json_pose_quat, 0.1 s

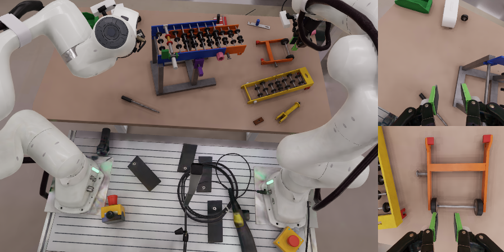R 558 -435 72, -6 13 -99, 98 17 -4, 27. L 343 214 260, 55 15 -82, 52 -83 19, 38. Camera -258 -27 1010, 40 1 -92, 6 -100 1
{"right": {"position": [0.558, -0.435, 0.072], "rotation": [0.064, -0.642, -0.764, -0.028], "gripper": 0.027}, "left": {"position": [0.343, 0.214, 0.260], "rotation": [0.011, 0.909, 0.291, 0.299], "gripper": 0.038}}

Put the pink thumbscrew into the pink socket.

{"right": {"position": [0.609, -0.474, 0.075], "rotation": [0.123, -0.634, -0.761, -0.065], "gripper": 0.042}}
